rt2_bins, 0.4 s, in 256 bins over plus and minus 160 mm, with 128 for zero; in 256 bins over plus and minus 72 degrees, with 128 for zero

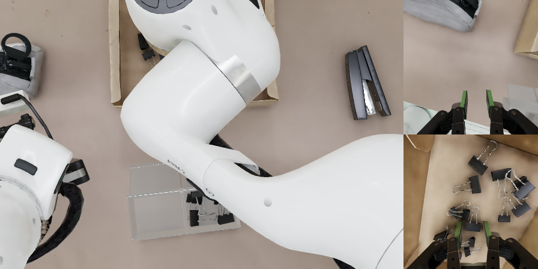R 521 10 14, 1 -3 -100, -94 -35 0, 35. L 328 191 131, 16 6 -98, 34 -94 0, 35. Camera 362 -8 805, 3 -1 -100, 0 -100 1

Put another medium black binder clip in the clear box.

0 128 128 131 128 128 128 255 164 129 128 128 128 128 145
